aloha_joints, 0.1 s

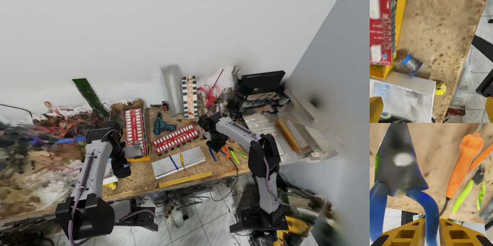R joints 36 122 104 -83 13 -4, 321 -123 107, -2 -27 -96, 65 -73 19, 11. L joints 10 72 67 -83 1 77, 193 344 185, 5 0 -100, -92 -40 -4, 94. Camera -103 52 866, 62 2 -78, 2 -100 0
[0.177, 1.250, 1.171, -1.450, 0.018, 1.345, 1.00, 0.623, 2.131, 1.822, -1.444, 0.220, -0.064, 0.12]

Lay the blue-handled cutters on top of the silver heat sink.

[0.177, 1.250, 1.171, -1.450, 0.018, 1.345, 1.00, 0.713, 2.176, 1.932, -1.457, 0.177, 0.073, 0.00]
